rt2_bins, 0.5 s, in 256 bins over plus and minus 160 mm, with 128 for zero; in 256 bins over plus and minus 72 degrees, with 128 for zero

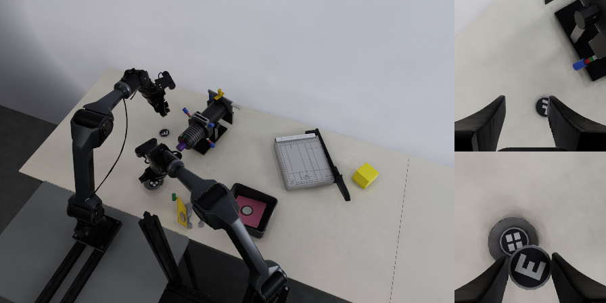R 250 189 85, 17 32 -93, 87 -49 0, 45. L 506 290 146, 38 -12 -92, -67 -72 -18, 44. Camera -275 -278 1154, 54 21 -82, 36 -93 0

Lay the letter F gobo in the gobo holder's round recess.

0 123 136 103 128 128 132 255 102 147 74 110 130 105 142
